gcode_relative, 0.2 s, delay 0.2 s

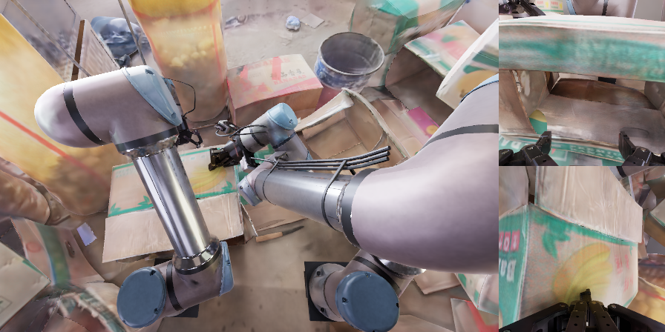R 367 145 316, -16 74 -66, -15 64 75, 0. L 471 277 178, -78 -29 -56, -35 94 0, 88. Camera 75 0 941, 43 2 -90, 2 -100 -2

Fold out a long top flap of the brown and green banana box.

T1 G91 G1 X0.1 Y0.3 Z0.6
T2 G91 G1 X-8.5 Y-3.9 Z-12.1 A0.4 B-0.7 C-1.1 S87.5
